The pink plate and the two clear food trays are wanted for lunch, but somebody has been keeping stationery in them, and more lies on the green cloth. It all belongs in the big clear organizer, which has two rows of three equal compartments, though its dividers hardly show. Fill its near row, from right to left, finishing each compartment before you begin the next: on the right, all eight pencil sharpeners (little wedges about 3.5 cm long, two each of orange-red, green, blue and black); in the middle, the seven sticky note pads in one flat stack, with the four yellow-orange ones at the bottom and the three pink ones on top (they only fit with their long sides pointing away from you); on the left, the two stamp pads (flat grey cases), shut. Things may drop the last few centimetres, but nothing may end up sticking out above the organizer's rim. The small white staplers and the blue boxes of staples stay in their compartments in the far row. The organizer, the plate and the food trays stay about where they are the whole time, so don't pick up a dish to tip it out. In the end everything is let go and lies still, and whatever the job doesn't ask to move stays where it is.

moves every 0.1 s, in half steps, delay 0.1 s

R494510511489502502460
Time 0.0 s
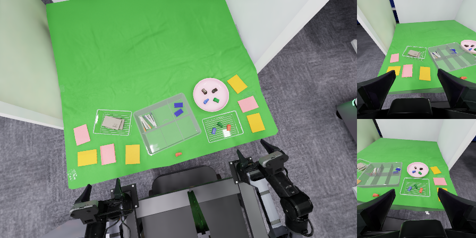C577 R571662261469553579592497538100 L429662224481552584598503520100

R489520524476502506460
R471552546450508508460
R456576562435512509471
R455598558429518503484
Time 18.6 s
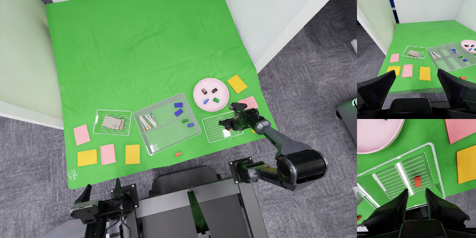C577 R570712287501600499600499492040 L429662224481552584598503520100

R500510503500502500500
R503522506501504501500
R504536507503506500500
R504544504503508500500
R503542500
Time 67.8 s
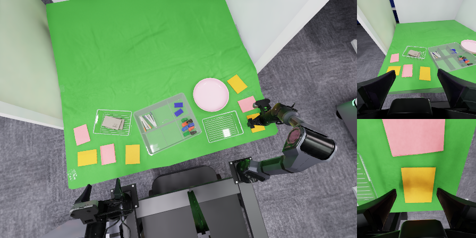C577 R609721295500600500597500526094 L429662224481552584598503520100

R501512499
R501514499
R501510499
R501510501
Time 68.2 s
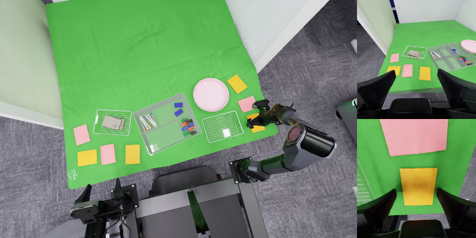C577 R609724295500600500597500526094 L429662224481552584598503520100

R501512501
R500500500
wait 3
R500502500500500500473
R500502500500500500473
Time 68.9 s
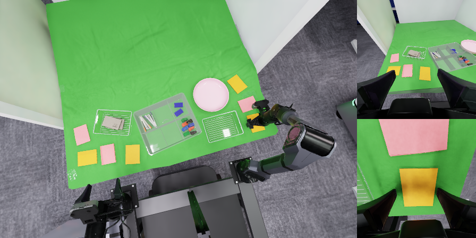C577 R609724295500600500597500526089 L429662224481552584598503520100

R500502500500500500485
R500502500500500500493
R500502500500500500493
R500500500500500500493
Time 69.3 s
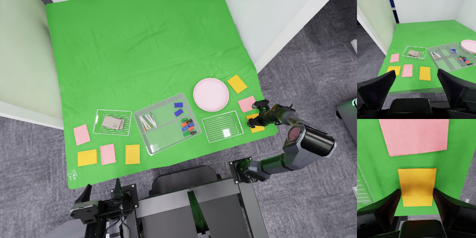C577 R609724295500600500597500526075 L429662224481552584598503520100

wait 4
R499482499
R496462498
R473428495
R451400491
R407406485499496501490
R376424481
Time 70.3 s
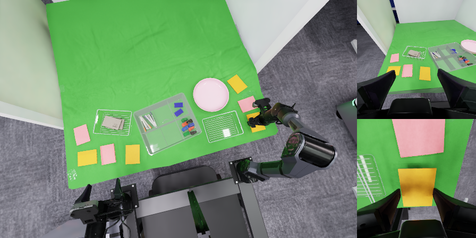C577 R605714294500600501597499525075 L429662224481552584598503520100

R350454476499494501490
R340476468496496501490
R339488467497496500490
R341490470497494500490
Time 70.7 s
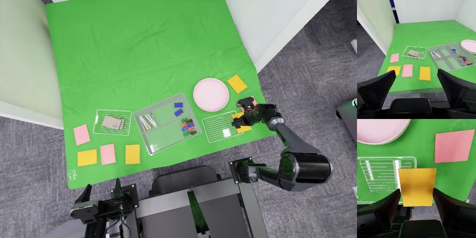C577 R580708292499600501596501529075 L429662224481552584598503520100

R343488471
R343488471499494499490
R341488475500494500490
R339488479501492499490
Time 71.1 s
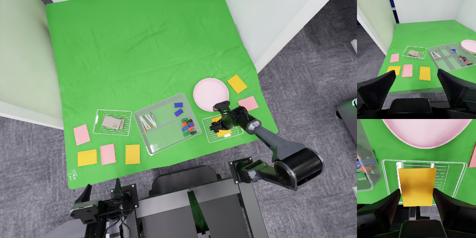C577 R553708286499600500594501533075 L429662224481552584598503520100

R339488479501494499490
R339486479501494499490
R338486478501494499490
R338486478501492499490
